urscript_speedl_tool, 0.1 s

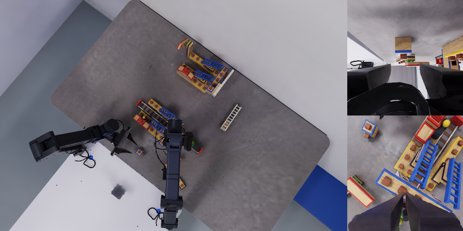R -39 1354 73, -18 98 12, 10 -10 99, 3. L -223 1463 23, 74 50 -45, 54 -4 84, 45. Camera 1526, -1 99 13, 100 1 0

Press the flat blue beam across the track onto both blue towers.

speedl(in_tool([-0.071, 0.104, -0.023, -0.41, -0.05, -0.03]), a=5) # right
rq_move(249) # right
speedl(in_tool([0.000, 0.000, 0.000, 0.00, 0.00, 0.00]), a=5) # left
rq_move(123) # left
